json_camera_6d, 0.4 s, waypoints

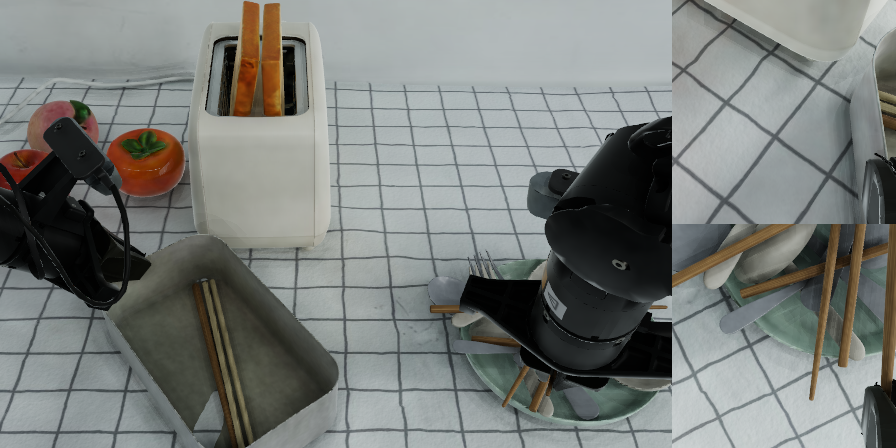R 158 101 505, 11 50 86, 91 30 -29, 3. L -183 36 634, 51 27 82, 62 54 -57, 2. Camera 520, 2 -73 -68
{"right": {"position": [0.158, 0.101, 0.505], "rotation": [0.405, -0.810, 0.423, 0.908, 0.304, -0.289], "gripper": 0.003}, "left": {"position": [-0.183, 0.036, 0.634], "rotation": [0.594, -0.797, -0.112, 0.620, 0.542, -0.567], "gripper": 0.002}}

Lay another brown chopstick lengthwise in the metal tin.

{"right": {"position": [0.166, 0.080, 0.497], "rotation": [-0.174, -0.893, 0.415, 0.981, -0.121, 0.152], "gripper": 0.000}, "left": {"position": [-0.184, 0.036, 0.634], "rotation": [0.595, -0.796, -0.112, 0.620, 0.543, -0.567], "gripper": 0.000}}
